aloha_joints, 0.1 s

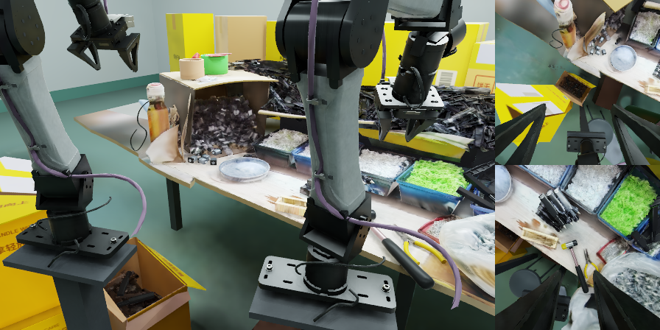R joints -31 74 69 -69 -13 -38, 245 -333 215, 34 6 -94, 16 -99 0, 43. L joints 13 73 90 -80 5 11, 269 276 320, 46 1 -89, 1 -100 0, 90. Camera -440 -222 426, 89 24 -40, 26 -97 0
[0.229, 1.282, 1.572, -1.388, 0.095, 0.194, 1.00, -0.541, 1.296, 1.198, -1.198, -0.227, -0.667, 0.48]

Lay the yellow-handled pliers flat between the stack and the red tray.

[0.229, 1.282, 1.572, -1.388, 0.095, 0.194, 1.00, -0.608, 1.341, 1.110, -1.105, -0.270, -0.823, 0.47]
